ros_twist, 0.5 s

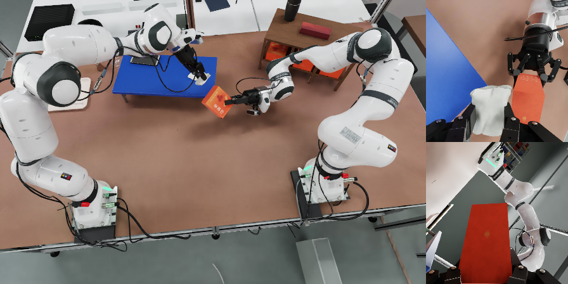R 347 -112 174, -24 95 21, -64 -31 70, 52. L 444 -16 250, -26 -46 -85, -67 -55 51, 37. Camera -320 -10 1136, 43 -3 -90, -10 -99 -2

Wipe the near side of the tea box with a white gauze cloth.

right_twist: {linear: {x: 0.002, y: 0.000, z: -0.001}, angular: {x: 0.00, y: 0.01, z: -0.01}}
right_gripper: {position: 0.013}
left_twist: {linear: {x: -0.038, y: -0.054, z: 0.021}, angular: {x: -0.32, y: 0.13, z: -0.12}}
left_gripper: {position: 0.000}
